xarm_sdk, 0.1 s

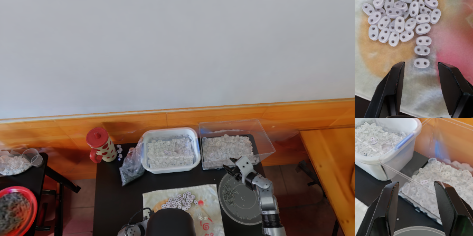R 332 -221 176, 69 56 -46, 62 -78 -1, 36. L 119 70 40, 22 -57 -79, -93 -37 1, 36. Camera 36 2 1076, 49 -2 -87, -3 -100 1
right.set_servo_cartesian([331.7, -220.9, 175.8, -179.0, -62.9, 37.7])
right.set_gripper_position(369)
left.set_servo_cartesian([118.6, 70.4, 39.9, 179.2, -38.0, -67.5])
left.set_gripper_position(378)

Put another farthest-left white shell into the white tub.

right.set_servo_cartesian([331.7, -220.9, 175.7, -179.0, -62.9, 37.6])
right.set_gripper_position(372)
left.set_servo_cartesian([117.3, 68.7, 34.3, 179.0, -37.9, -67.5])
left.set_gripper_position(389)
